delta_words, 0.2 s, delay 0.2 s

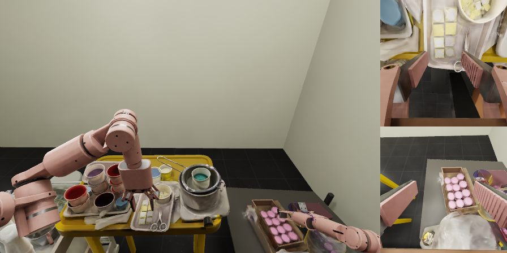R 438 739 511, -3 69 72, 100 4 1, 81. L -157 538 389, 0 100 0, 100 0 5, 53. Base. Camera 610, 0 50 87, 100 0 0

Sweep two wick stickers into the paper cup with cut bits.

R tipaway 0 L left 2 down 40 near 7 tipaway 0 open 1 B500500500
